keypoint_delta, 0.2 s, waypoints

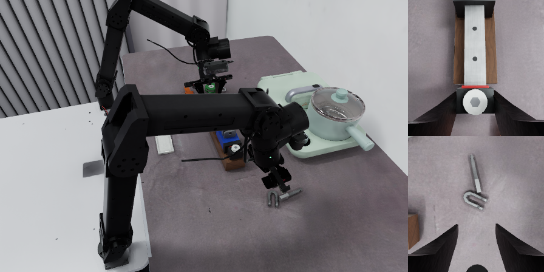R 160 567 412, 25 97 6, 26 -1 -96, 45. L 23 617 776, 15 86 -49, -96 2 -27, 40. Camera 687, -1 71 70, 100 1 0

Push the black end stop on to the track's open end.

R500500500502499497499499505 L505500490510500503486500497
